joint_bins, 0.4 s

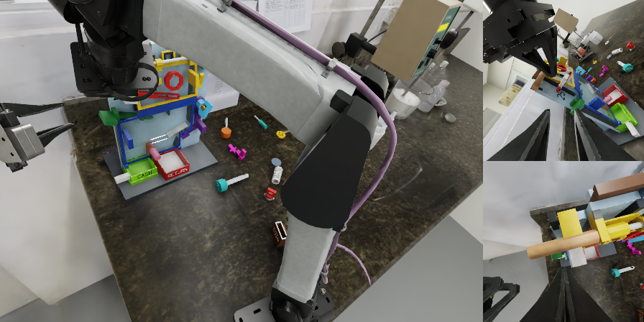R joints 36 104 112 -68 20 34, 386 -20 298, 58 1 -82, -4 -100 -3, 0. L joints 0 91 45 43 71 60, 367 70 267, 32 -95 -2, -53 -16 -83, 28. Camera -34 6 597, 54 -41 -74, -41 -89 20

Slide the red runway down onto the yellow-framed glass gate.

127 131 125 134 127 126 0 128 128 128 128 128 128 79
